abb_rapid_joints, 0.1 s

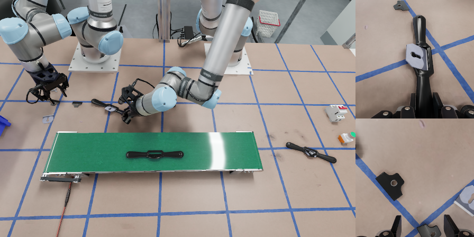R joints 50 -102 149 -144 -88 -91, 329 -459 51, 11 -5 -99, 77 -63 11, 55. L joints -117 -125 -109 -32 48 85, 379 -172 15, -28 -61 -74, -91 41 1, 25. Camera 808 13 706, -50 7 -86, 3 100 6
T_ROB_R: MoveAbsJ [50.1,-102.0,149.1,-143.6,-87.6,-90.8], vmax, fine, tool0;
T_ROB_R: g_MoveTo 54.7;
T_ROB_L: MoveAbsJ [-116.5,-124.7,-108.8,-32.4,48.0,85.2], vmax, fine, tool0;
T_ROB_L: g_MoveTo 24.7;

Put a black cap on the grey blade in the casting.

T_ROB_R: MoveAbsJ [45.9,-98.2,145.0,-139.2,-88.3,-54.9], vmax, fine, tool0;
T_ROB_R: g_MoveTo 54.8;
T_ROB_L: g_MoveTo 0.0;
